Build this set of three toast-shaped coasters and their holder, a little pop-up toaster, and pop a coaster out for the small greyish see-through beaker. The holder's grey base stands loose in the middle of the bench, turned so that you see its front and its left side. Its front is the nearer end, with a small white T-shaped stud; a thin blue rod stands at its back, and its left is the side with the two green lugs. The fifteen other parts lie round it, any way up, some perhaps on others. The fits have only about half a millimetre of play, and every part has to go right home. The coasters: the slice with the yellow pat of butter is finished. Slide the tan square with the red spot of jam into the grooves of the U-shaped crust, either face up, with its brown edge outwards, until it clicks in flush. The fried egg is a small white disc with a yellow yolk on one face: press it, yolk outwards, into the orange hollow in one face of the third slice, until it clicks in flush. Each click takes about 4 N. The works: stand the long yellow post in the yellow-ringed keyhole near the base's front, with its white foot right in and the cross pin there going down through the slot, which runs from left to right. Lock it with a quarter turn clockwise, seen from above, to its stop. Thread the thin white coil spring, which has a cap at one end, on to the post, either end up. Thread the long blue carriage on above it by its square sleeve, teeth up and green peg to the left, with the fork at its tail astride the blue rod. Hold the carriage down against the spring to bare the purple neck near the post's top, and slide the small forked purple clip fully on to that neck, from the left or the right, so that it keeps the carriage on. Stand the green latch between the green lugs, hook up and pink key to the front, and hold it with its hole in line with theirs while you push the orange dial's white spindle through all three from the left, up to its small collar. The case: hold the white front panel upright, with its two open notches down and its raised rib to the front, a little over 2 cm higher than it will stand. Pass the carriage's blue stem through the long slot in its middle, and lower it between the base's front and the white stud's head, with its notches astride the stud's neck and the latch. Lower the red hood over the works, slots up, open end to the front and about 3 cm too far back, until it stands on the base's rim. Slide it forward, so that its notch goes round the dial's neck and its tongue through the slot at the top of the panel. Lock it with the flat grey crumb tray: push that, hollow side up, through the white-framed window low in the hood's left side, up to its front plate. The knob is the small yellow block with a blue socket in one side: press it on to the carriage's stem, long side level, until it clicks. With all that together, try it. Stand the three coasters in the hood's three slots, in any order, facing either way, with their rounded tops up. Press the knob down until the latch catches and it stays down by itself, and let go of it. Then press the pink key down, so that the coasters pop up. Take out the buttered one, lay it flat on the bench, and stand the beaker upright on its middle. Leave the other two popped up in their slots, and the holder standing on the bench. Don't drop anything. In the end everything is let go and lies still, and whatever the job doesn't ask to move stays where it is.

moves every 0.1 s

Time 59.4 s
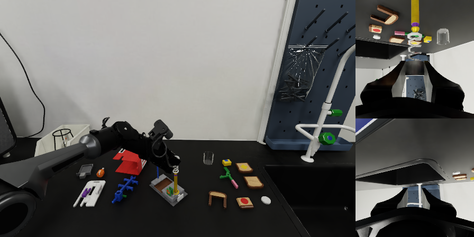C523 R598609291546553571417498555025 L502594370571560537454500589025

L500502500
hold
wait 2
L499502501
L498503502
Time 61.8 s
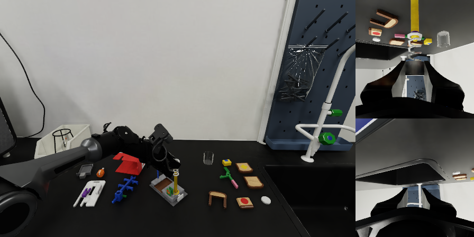C523 R598609291546553571417498555025 L502597370572559537455500589025

hold
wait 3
L501503499
L502505498499500501490
L501505498
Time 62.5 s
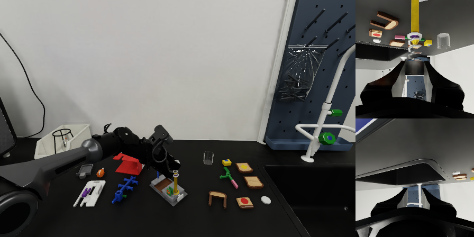C523 R598609291546553571417498555025 L502598370571560536455500589025

L500506500
L500508500
L500507500
L501507500
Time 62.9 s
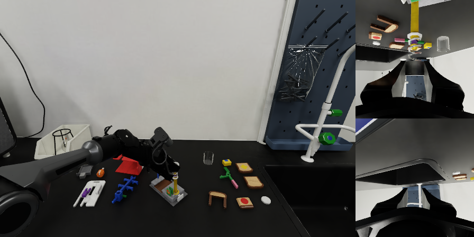C523 R598609291546553571417498555025 L501601370571561536454500589025

L501507500
L501506500
L502506500
L502507500
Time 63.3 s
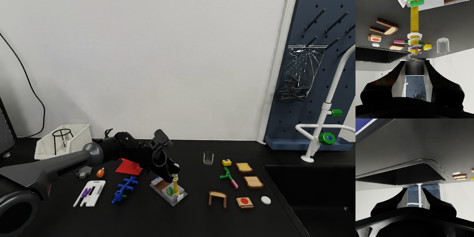C523 R598609291546553571417498555025 L501603370571560537454500589025

L502506499
L502507499
L502507499
L502506499
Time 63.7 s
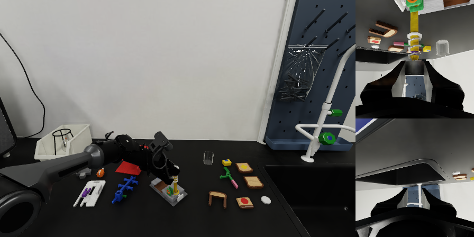C523 R598609291546553571417498555025 L501605370571560537454500589025

L502507499
L502507499
L502506498
L502507498
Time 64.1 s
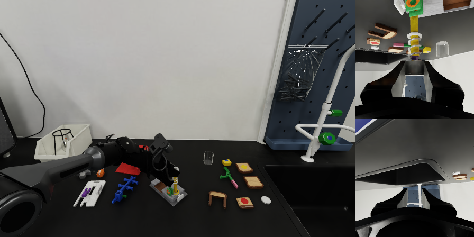C523 R598609291546553571417498555025 L501606370571560537453500588025

L502509498
L502507498
L502508498
L502509497
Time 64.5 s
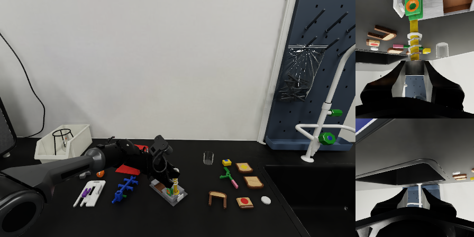C523 R598609291546553571417498555025 L501608371571560537453500588025

L502509497
L501510497
L501510498
L502508498
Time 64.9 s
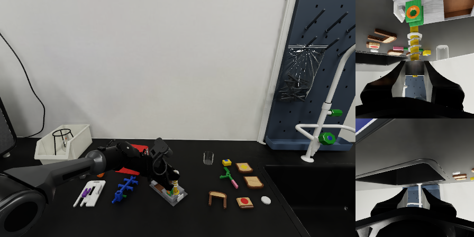C523 R598609291546553571417498555025 L501610370571560538453500588025

L502509498
L501510497
L501508497
L501508497
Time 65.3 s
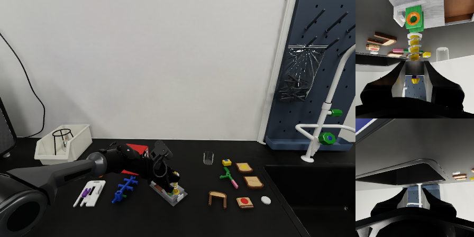C523 R598609291546553571417498555025 L501612370571560538453500588025

L501510498
L501508498
L501509497
L501510497
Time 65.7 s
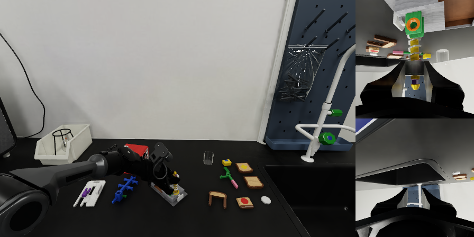C523 R598609291546553571417498555025 L502614370571560538453500588025

L501508497
L501509497
L501510497
L501508497
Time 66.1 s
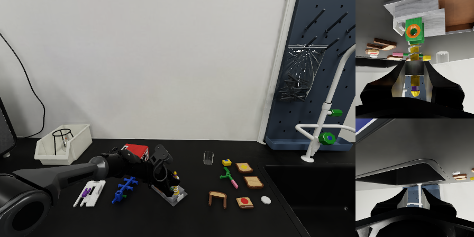C523 R598609291546553571417498555025 L502617370571560538453500588025

L501506497
L501504497
L501502497
L501502497
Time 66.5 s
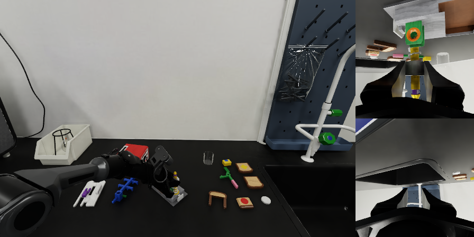C523 R598609291546553571417498555025 L502617370571560538453500588025

L501502498
L501502498
L500501498
hold
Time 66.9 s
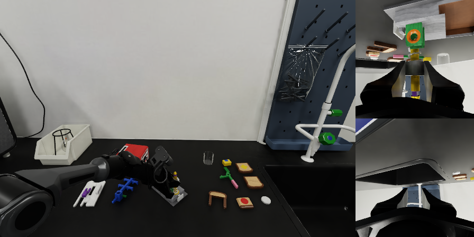C523 R598609291546553571417498555025 L502618370571560537453500588025

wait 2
L500500499499501501514
L500499500499500500514
L500499500499500500511
L501497501
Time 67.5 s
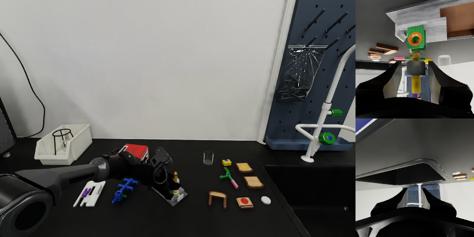C523 R598609291546553571417498555025 L501619370570561536454500589037

L501497501
L501497502
L501498502
hold
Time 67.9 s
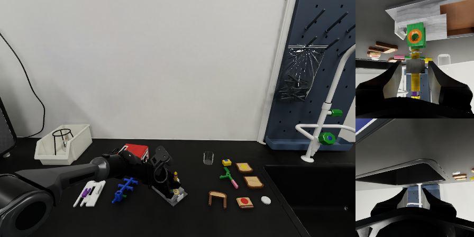C523 R598609291546553571417498555025 L502618370571561536454500589037

hold
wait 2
L490492496
L481485492
L475481490498497502540
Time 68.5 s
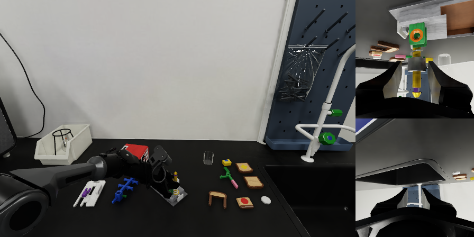C523 R598609291546553571417498555025 L499616369571561536454501589044

L471478491497494503540
L465483496494488504529
L458490501491484506510
L466496503493486505500
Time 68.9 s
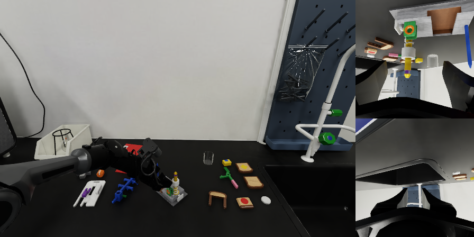C523 R598609291546553571417498555025 L489610367564567539444504583080

L464500507493485505500
L461501510494484504500
L465501510495485504500
L461500513496484504500
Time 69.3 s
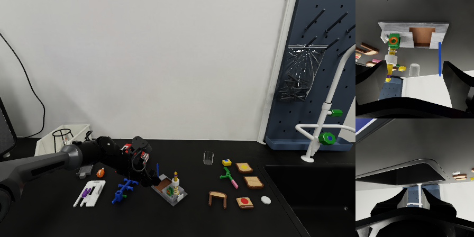C523 R598609291546553571417498555025 L478611369554573542432508573080

L459501515497482505500
L465500514498484504500
L463502517498483505500
L461505518498482505500
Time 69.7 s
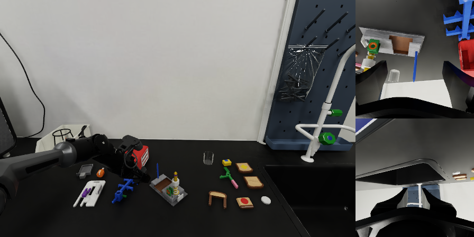C523 R598609291546553571417498555025 L467612372542578546420509559080

L467505516499485505500
L469511515499485505500
L473515514498486505500
L475515514499487505500
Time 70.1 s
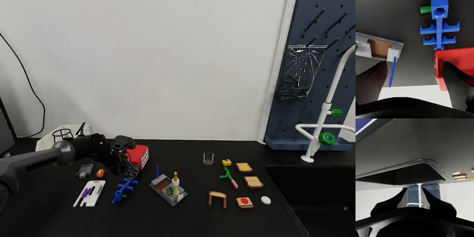C523 R598609291546553571417498555025 L458615375531582547411507545080

L479512513500489505500
L484511511500491505500
L488511510501493505500
L491511509501494505500
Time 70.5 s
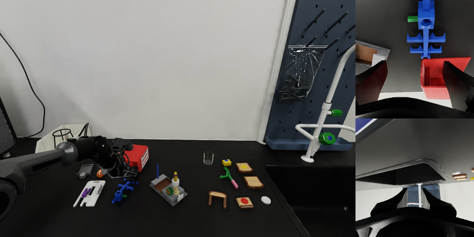C523 R598609291546553571417498555025 L453619377523585547406506535080

L492510508501495505500
L494509508502496505500
L496508507502497504500
L497509507502498504500
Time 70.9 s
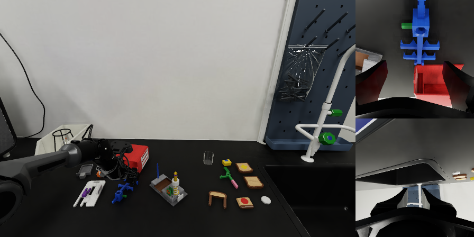C523 R598609291546553571417498555025 L451622377518587546404504529080

L497506507503499504500
L498503507503500504500
L499501507504501503500
L499500507504501503500
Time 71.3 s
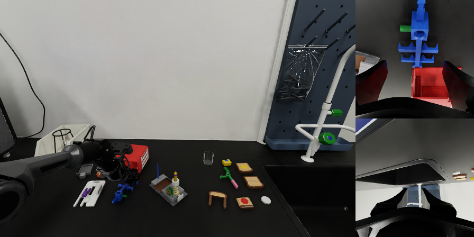C523 R598609291546553571417498555025 L451623377516587546404503527080

L499500507504502503500
L499500507504502503500
L500499506503502502500
L500499505503501501500
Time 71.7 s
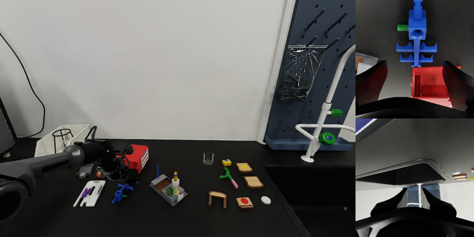C523 R598609291546553571417498555025 L450624378515587547404501528080

L500499503
L500499502
hold
hold
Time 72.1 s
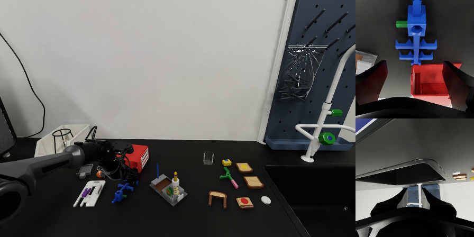C523 R598609291546553571417498555025 L451623379515586549404501528080

hold
L500509499
L499515499
L499519499
L499519499
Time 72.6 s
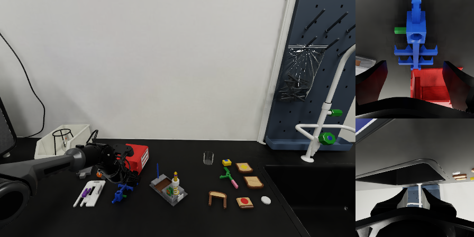C523 R598609291546553571417498555025 L450626379515586549404500528080

L499516499
L500513499
L500511499
L500511499
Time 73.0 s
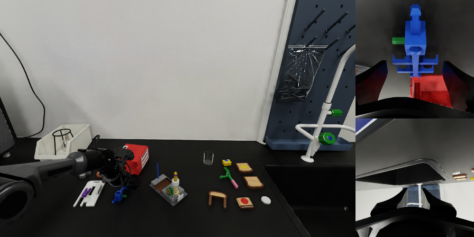C523 R598609291546553571417498555025 L450631379515586549404500528080

L500511499
L500510499
L500507499
L500504499
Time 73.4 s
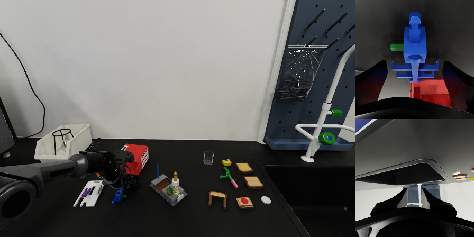C523 R598609291546553571417498555025 L450633379515586549404500529080

L500503498
L500502498
L500502498
hold
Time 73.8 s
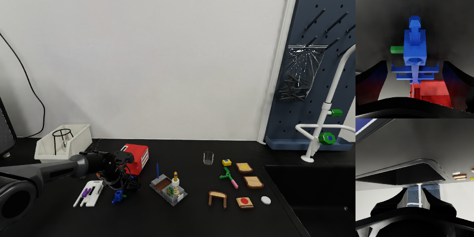C523 R598609291546553571417498555025 L450633379514586549404500529080

hold
L501500500499500500460
L501500500500500500460
L501499500500500500460
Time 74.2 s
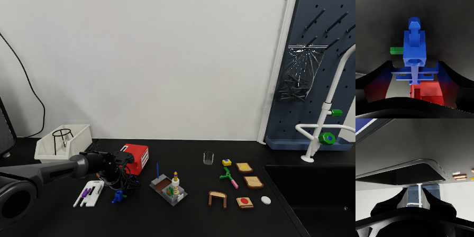C523 R598609291546553571417498555025 L450634379514586549404500529064

L500499500500500500460
L500500500500500500460
L500500500500500500460
hold
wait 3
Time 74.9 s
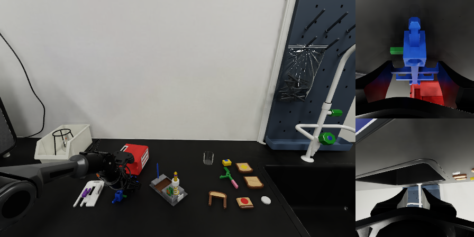C523 R598609291546553571417498555025 L450634379514586549404500529064

R488495506502492499525 L499492500
R476490513504484498525 L498485500
R467486518505479498514 L498477500
R465482519505478499500 L499470501502499500490
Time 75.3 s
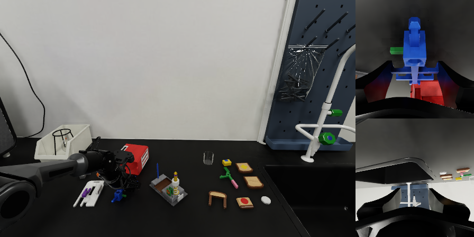C523 R590607295534551579409498541049 L450631378514587547404500529064

R467481518509484506500 L502459502505500499490
R469481517513489512500 L506453502508501498490
R470483517513492517500 L509451502510501497490
R471484517512493520500 L511451502510501497490
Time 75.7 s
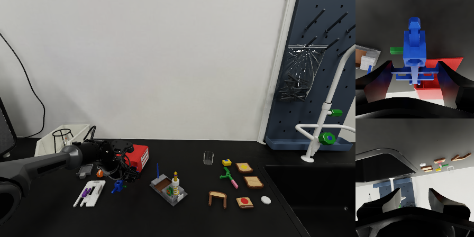C523 R580602300517544588405483527050 L452619379516583553405500530064

R469485518510493522500 L511458502508498493490
R468485518508493523500 L511464502507495490490
R466484519506493523500 L510467502505493487490
R465481519505493523500 L510468503505492486490
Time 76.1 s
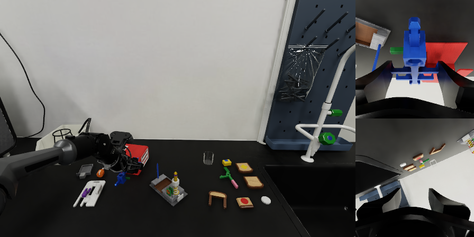C523 R570598306499540591411458517050 L456610378521579558404507526064

R464478521504493524500 L511468504505492486490
R463477521503494524500 L512467505506492486490
R475482515503496517500 L509473505506494489490
R476482515502497516500 L509472505506494489490
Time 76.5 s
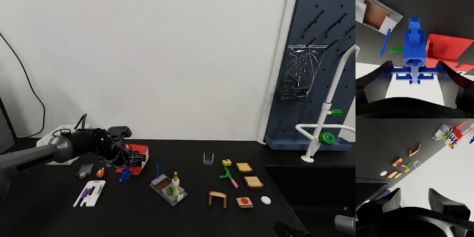C523 R559593311483538591422439511050 L459604378526575561403518519064

R472481516501497517500 L510471505506494488490
R476482514501497515500 L508475505505495490490
R474480515502498516500 L509474505505495489490
R470479516501497517500 L510472505505495488490
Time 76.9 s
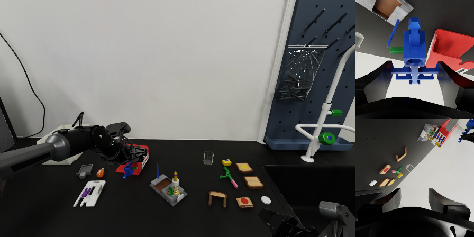C523 R551590316475536590433427511050 L462600378530572563405527514064

R473480514502497515500 L509473506505495489490
R472479515502498517500 L510471506506495489490
R469478516502498517500 L511469506506495488490
R472477514503498515500 L510471506506495489490
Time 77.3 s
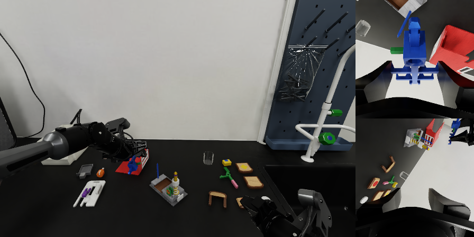C523 R543588322468535588446417514050 L464595378533569565407535510064

R471475514503499516500 L510470506505495488490
R469474515502500518500 L511469506505495487490
R474476513503501516500 L509472505505496488490
R473474514503501517500 L510471505505495487490
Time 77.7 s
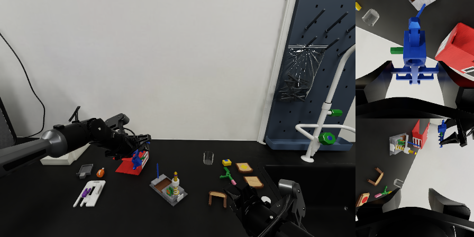C523 R533584328463531588462409516050 L468590379537564567411545506064

R470472515503502519500 L512469505505495486490
R476473511503501516500 L509472505505495488490
R475472511504502518500 L510470505505495488490
R472470513504502520500 L511468505505495486490
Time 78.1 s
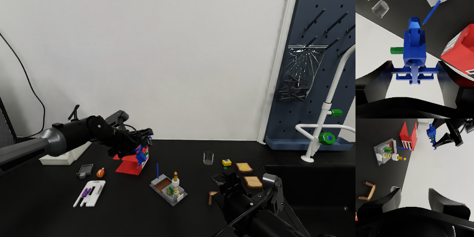C523 R524582333461526588479404519050 L471586379541560569416554502064

R478472509504502516500 L509472505504496488490
R477470509504502518500 L509471505504496487490
R474468510504503520500 L510469505504495486490
R471465512505504524500 L511468505503494484490
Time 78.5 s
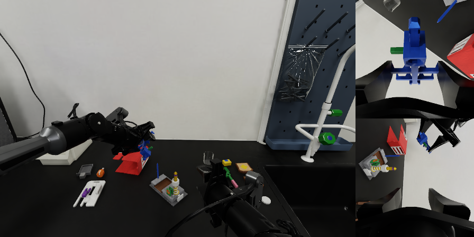C523 R516579339461520590499402521050 L475581379544556570423564498064

R471464512505504525500 L512466505503494483490
R473463510506505525500 L512466504503494482490
R475462509506505525500 L511467504503494482490
R477462507506505525500 L510468504502494482490
